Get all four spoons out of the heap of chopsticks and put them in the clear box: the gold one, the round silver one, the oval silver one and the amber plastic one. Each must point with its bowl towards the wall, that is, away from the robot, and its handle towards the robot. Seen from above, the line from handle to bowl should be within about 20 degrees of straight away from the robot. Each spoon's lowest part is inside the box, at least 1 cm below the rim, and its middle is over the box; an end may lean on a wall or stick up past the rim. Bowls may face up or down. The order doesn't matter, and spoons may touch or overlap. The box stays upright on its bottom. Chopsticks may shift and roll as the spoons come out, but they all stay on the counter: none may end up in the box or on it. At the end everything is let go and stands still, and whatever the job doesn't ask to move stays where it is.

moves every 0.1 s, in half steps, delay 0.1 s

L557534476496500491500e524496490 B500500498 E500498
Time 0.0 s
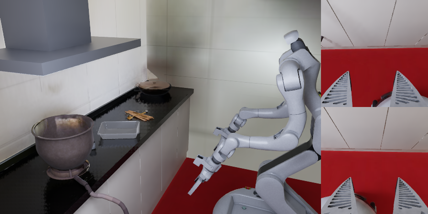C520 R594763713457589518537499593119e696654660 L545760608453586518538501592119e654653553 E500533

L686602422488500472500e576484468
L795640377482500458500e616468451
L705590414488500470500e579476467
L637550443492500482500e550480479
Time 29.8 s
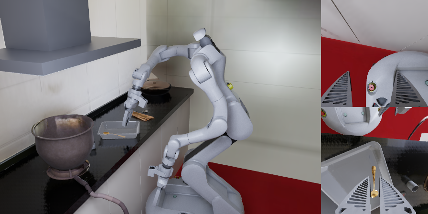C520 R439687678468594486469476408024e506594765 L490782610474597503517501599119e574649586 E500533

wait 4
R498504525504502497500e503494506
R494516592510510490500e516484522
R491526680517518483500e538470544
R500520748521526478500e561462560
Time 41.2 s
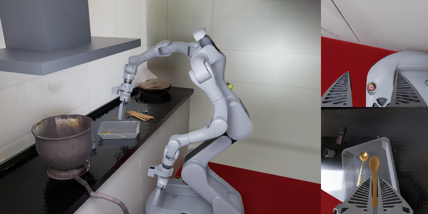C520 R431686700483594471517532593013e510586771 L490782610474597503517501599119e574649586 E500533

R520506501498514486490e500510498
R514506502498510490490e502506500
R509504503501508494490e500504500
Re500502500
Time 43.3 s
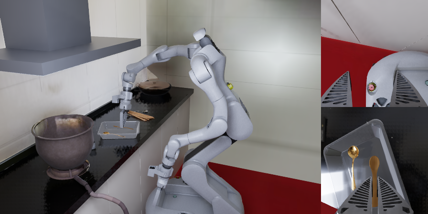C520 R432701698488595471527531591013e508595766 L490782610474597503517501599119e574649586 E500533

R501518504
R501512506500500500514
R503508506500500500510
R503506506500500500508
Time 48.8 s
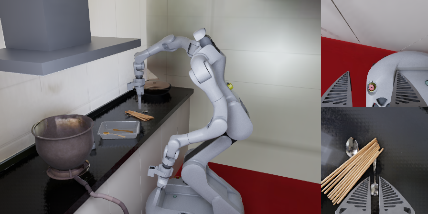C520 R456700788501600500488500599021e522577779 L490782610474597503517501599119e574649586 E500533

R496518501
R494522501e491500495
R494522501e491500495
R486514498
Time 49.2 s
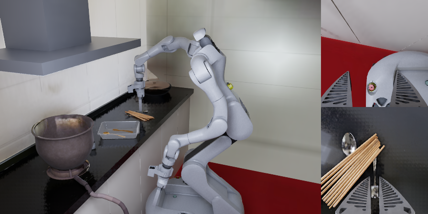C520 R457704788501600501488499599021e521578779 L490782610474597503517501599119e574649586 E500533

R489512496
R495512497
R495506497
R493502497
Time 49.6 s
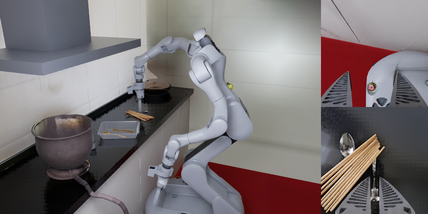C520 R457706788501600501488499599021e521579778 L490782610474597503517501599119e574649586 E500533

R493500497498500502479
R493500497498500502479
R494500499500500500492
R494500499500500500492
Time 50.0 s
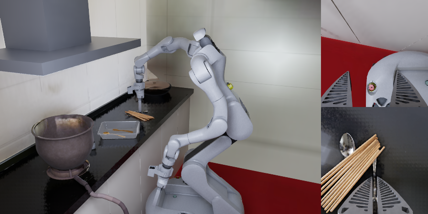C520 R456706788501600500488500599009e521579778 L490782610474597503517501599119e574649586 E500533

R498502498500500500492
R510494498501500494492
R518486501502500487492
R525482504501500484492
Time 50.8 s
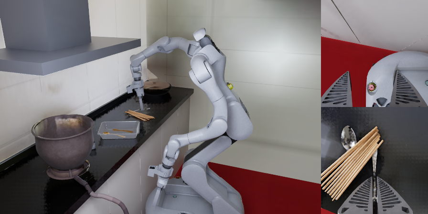C520 R462701788515599501488501599009e514577774 L490782610474597503517501599119e574649586 E500533

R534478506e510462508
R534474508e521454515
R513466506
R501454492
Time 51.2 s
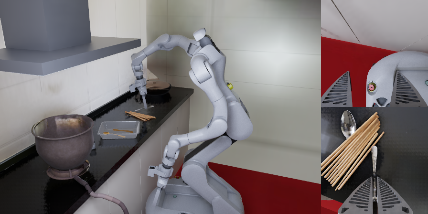C520 R469697789518598502487501599003e515571775 L490782610474597503517501599119e574649586 E500533

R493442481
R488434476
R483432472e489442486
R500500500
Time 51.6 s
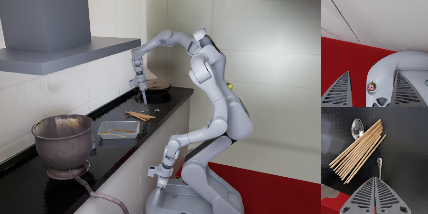C520 R470686784519598501489501599000e517566776 L490782610474597503517501599119e574649586 E500533

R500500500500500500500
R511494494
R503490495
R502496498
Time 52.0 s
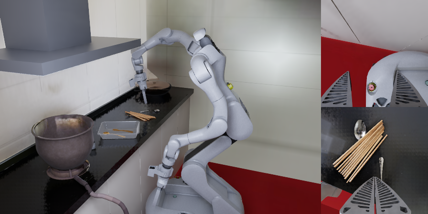C520 R469686784518598501489501599000e516563775 L490782610474597503517501599119e574649586 E500533

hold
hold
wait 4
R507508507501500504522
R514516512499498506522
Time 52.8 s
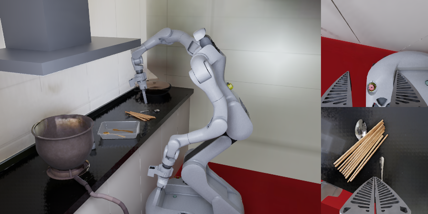C520 R470686784518598501489501599007e518562776 L490782610474597503517501599119e574649586 E500533

R515522514497498509515
R506514511499500506500
R506512511501500506500
R508518513501498508500
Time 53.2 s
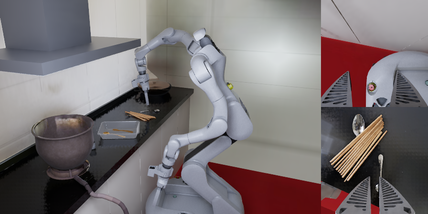C520 R473689786514599501488501599021e524563779 L490782610474597503517501599119e574649586 E500533

R512522512500498510500
R506512509499498508500
R506512509499498508500
R509518515499498508500
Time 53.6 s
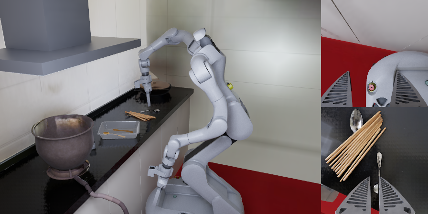C520 R476692788509600501486501599021e530564782 L490782610474597503517501599119e574649586 E500533

R513520514499498508500
R505512507499500506500
R503512508499500508500e537524512
R509518515500498510500e547530514
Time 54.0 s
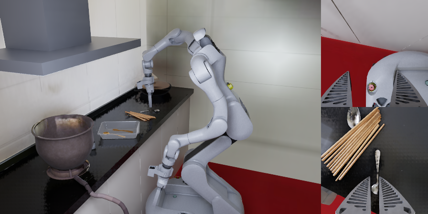C520 R478696791505600501485500599021e537566785 L490782610474597503517501599119e574649586 E500533

R518522509497500509500
R507514505
R496516501
R494524501
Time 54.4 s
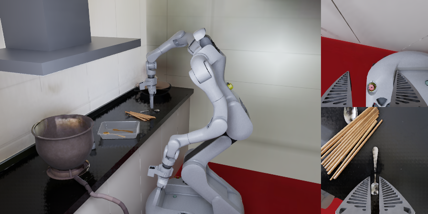C520 R480699792501600499485501599021e543570786 L490782610474597503517501599119e574649586 E500533

R498530502
R494520501e500518500
R494516501e500518500
R507520505
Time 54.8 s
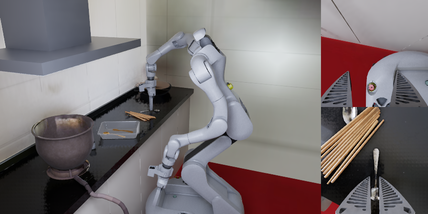C520 R479703791501600499485501599021e542572786 L490782610474597503517501599119e574649586 E500533

R503516506
R494512503
R492506503
R492502503
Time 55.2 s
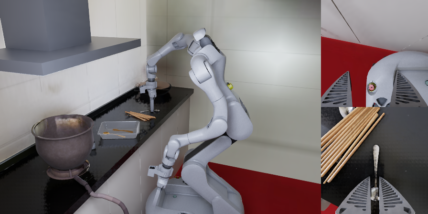C520 R481706792502600500485501599021e542573786 L490782610474597503517501599119e574649586 E500533

R492500501500498502479
R492500499500498502479
R492500499500500502492
R496500499500500502492
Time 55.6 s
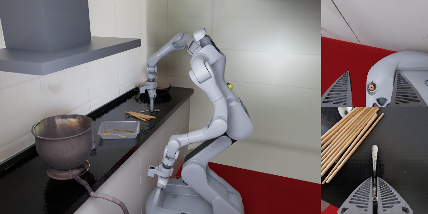C520 R480706792501600500485500599009e542573786 L490782610474597503517501599119e574649586 E500533

R498500500500500500492
R498488500
R498474500
R493440483
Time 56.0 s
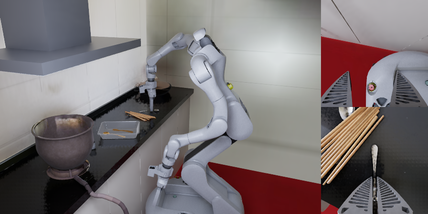C520 R479703792501600500485500599009e542572786 L490782610474597503517501599119e574649586 E500533

R490414463
R483400458
R477396459
R486438478
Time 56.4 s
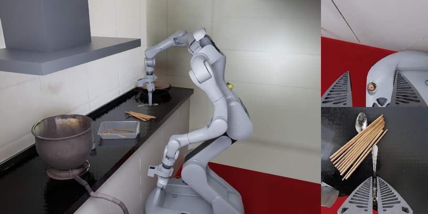C520 R477685783501600499486501599009e543567786 L490782610474597503517501599119e574649586 E500533

R495478497e500480498
R504496501e502486500
R498496500
hold
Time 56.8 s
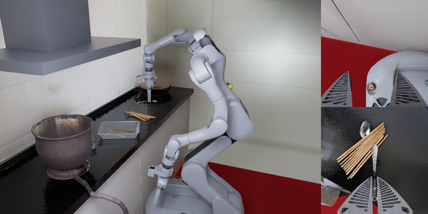C520 R475682783501600500485500599009e542564786 L490782610474597503517501599119e574649586 E500533

R504502497
R504502497
hold
hold
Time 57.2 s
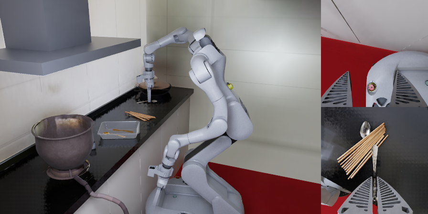C520 R476683783501600500485500599009e542564786 L490782610474597503517501599119e574649586 E500533

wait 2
R494500499500496502492e500500500
R477500496503490506492e494500499
R454500490504480510492e483498497
R429500476504468511492e470498493
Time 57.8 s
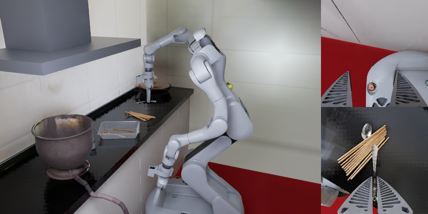C520 R471683782497600501478498598009e540564785 L490782610474597503517501599119e574649586 E500533

R416502458502460512492e460500491
R414508436502450512492e455502487
R416512411500442510492e451504486
R425512385497436509492e448508483
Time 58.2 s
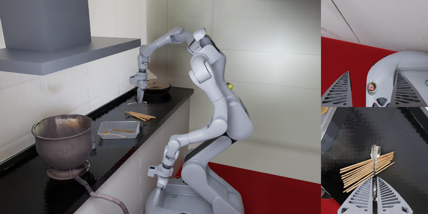C520 R452682770487599500446493584009e533564783 L490782610474597503517501599119e574649586 E500533

R443516370497430507492e448512481
R465518358496428503492e450516478
R485520354496430499492e449520476
R503522364497434496492e454522478
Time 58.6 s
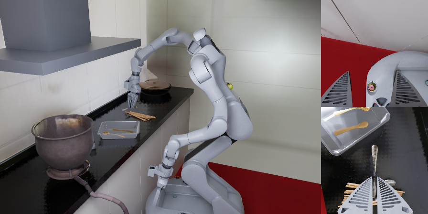C520 R443684743486599491412492547009e523566779 L490782610474597503517501599119e574649586 E500533

R516520382497440496492e460522479
R524518403497450494492e469518483
R522512427499464496492e475516486
R513508457500478498492e486510490
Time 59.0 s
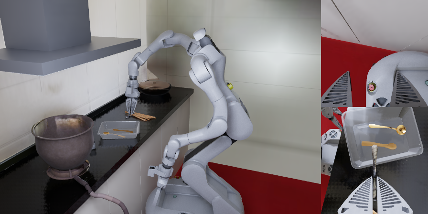C520 R446687723493599486401495513009e516569776 L490782610474597503517501599119e574649586 E500533

R505504483500490500492e495506497
R497500496
hold
R496500501
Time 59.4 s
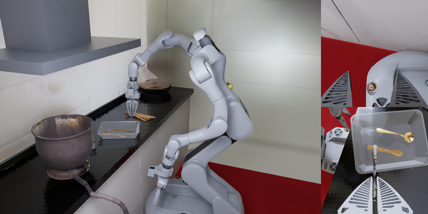C520 R447688721494599486400496509009e515570775 L490782610474597503517501599119e574649586 E500533

R496500501
R494498501
R496498501
hold
hold
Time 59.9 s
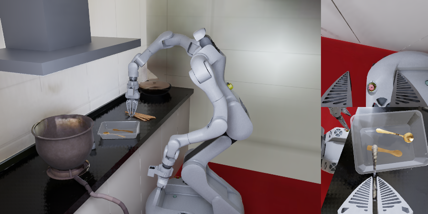C520 R447687721494599486400495509009e515570775 L490782610474597503517501599119e574649586 E500533

R493500495498498500492e498502498
R480496477497490505492e493508495
R463492452493478509492e486514490
R458490430490468512492e482522487
R455490414488458514492e479530483
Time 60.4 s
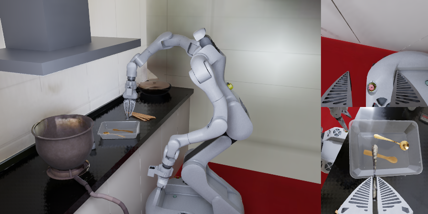C520 R439685713489598481401488495009e513573773 L490782610474597503517501599119e574649586 E500533

R461490405490452514492e474538480
R471492402490446514492e474542476
R484496405493440515492e476548476
R496502417498438514492e477552474
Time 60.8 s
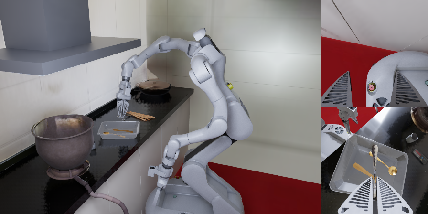C520 R429681694486594470413474459009e508581769 L490782610474597503517501599119e574649586 E500533

R507512432502440512492e479554471
R514520451506442511492e483554471
R519528470510444510492e487554472
R520534486512450508492e491552473
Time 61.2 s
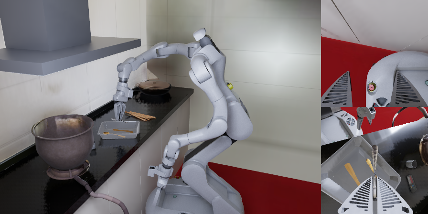C520 R428682684488595470441469426009e504591763 L490782610474597503517501599119e574649586 E500533

R518538501513456506492e494548475
R516536511513464506492e496542478
R515532516511470504492e499534484
R515528514509478503492e500526486
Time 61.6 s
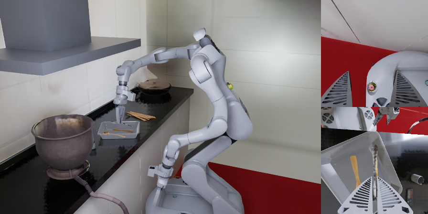C520 R429688686489596476464473410009e503598759 L490782610474597503517501599119e574649586 E500533

R510518508506488501492e498516490
R509508503e499506494
R504502501
hold
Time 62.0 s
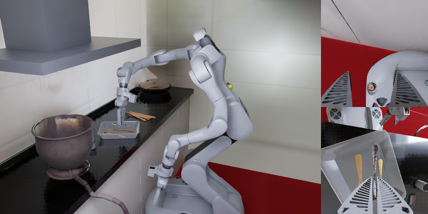C520 R431690687490597478469476408009e503601758 L490782610474597503517501599119e574649586 E500533

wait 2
R502512498
R499524496
R499530494
R501532494e490496492
R503534493e490492490
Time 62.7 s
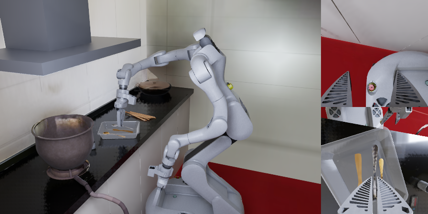C520 R431696687491597478470476408009e503602756 L490782610474597503517501599119e574649586 E500533

R493520493500500500492
R493522493
R497528494
R501532494
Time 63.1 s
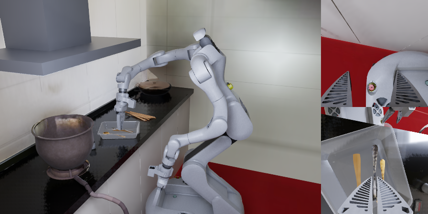C520 R429700686490597478469476408009e502603755 L490782610474597503517501599119e574649586 E500533

R503526495
R506518497
R504510499500498498514
R504506499500498498510
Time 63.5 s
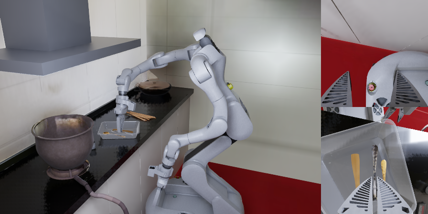C520 R429703686490597478470476408010e501604753 L490782610474597503517501599119e574649586 E500533

R504504499500500498508
R504504499
R504504499
hold
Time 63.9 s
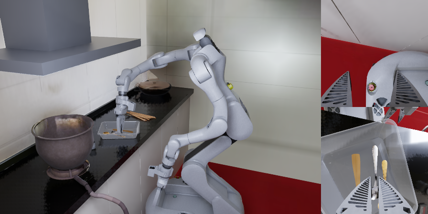C520 R429704686491597478470476408018e501604753 L490782610474597503517501599119e574649586 E500533

R502478498
R502456498
R500422514500500502533
R500396526500500502533
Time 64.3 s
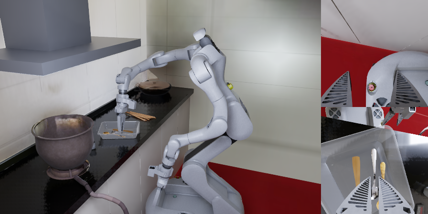C520 R432696685492597477470476408034e501601755 L490782610474597503517501599119e574649586 E500533

R494430523501502504516e503452528
R492474512e498472513
R492490503
R494494501
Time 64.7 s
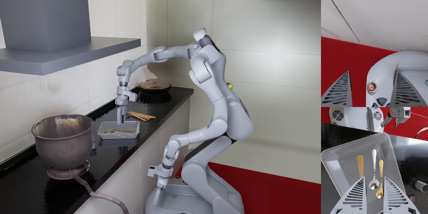C520 R431688688491597478470476408049e502595759 L490782610474597503517501599119e574649586 E500533

hold
hold
hold
hold
hold
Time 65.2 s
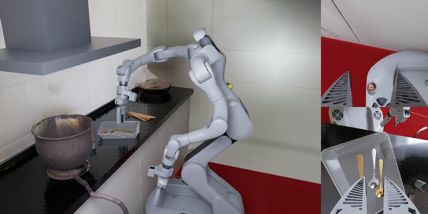C520 R431687688490597478470476408049e502595760 L490782610474597503517501599119e574649586 E500533

hold
R493502509502498502500e498498498
R472506539503496508500e503494506
R451510582507494515500e511490516
R442512624511490518500e519484527
R450512657515488516500e522480531
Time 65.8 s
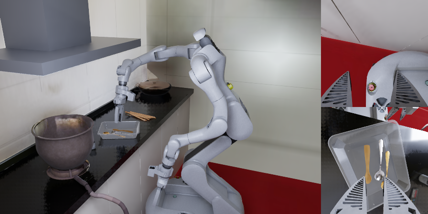C520 R422690703482597482476478405049e504593763 L490782610474597503517501599119e574649586 E500533

R469512682518488511500e526478534
R493514696521488506500e530478535
R522514699520488499500e532480533
R545510691519492493500e529482529
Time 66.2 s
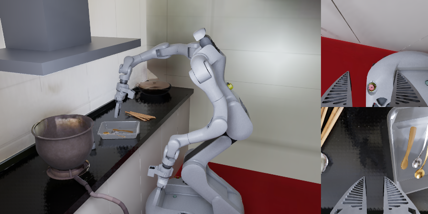C520 R420694741479597493487490401049e510589769 L490782610474597503517501599119e574649586 E500533

R560506668516496489500e529484525
R557502628510500488500e521488519
R540500578507500491500e512494510
R518498533e507498505
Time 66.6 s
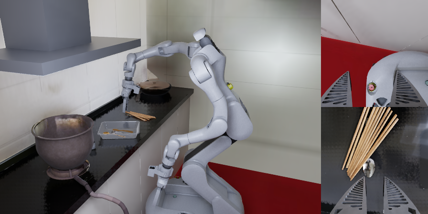C520 R430695768485599501488499401049e514587773 L490782610474597503517501599119e574649586 E500533

R508500509
R503500504
hold
hold
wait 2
